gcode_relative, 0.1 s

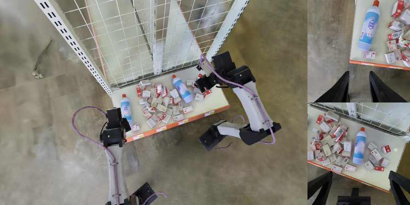R 274 -349 316, 45 1 -89, 1 -100 -1, 90. L 360 127 245, 34 -8 -94, -21 -98 1, 30. Camera 145 73 1075, 23 -18 -95, -62 -79 0

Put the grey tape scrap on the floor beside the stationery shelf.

T2 G91 G1 X2.6 Y-12.7 Z-5.8 A0.1 B0.2 C-0.3 S29.8
